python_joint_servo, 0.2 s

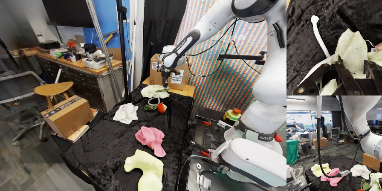R joints -41 28 16 -119 -12 144 -47, 523 -250 143, -3 1 -100, -50 86 3, 36. Camera 283 538 616, 41 -71 -57, -86 -51 2
arm.servo_j([-0.722, 0.484, 0.280, -2.072, -0.214, 2.506, -0.826])
arm.gripper.move(0.036)

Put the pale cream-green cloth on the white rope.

arm.servo_j([-0.695, 0.600, 0.240, -2.016, -0.253, 2.596, -0.809])
arm.gripper.move(0.000)
